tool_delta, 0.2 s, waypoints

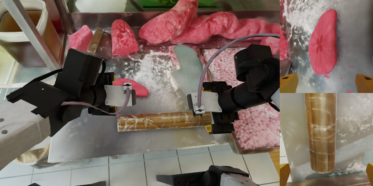R 232 444 175, -19 98 12, -7 -14 99, 94. L -60 439 225, 37 79 49, 6 50 -86, 68. Camera 561, 5 89 46, 100 -5 0

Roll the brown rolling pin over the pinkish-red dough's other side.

R500500500500500500501 L508540485471480489510
